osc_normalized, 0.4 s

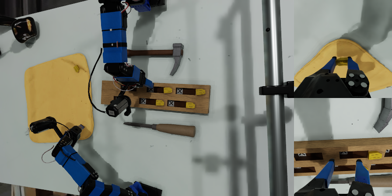R -6 -46 81, 0 21 -98, -100 7 2, 37. L 262 127 45, 28 -22 -93, 61 79 0, 25. Camera -273 -21 699, 38 2 -93, -92 -3 -38

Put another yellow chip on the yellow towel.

[-0.086, 0.037, -0.003, -0.033, 0.002, 0.073, 0.34, 0.012, 0.008, 0.007, -0.007, -0.009, 0.000, 1.00]
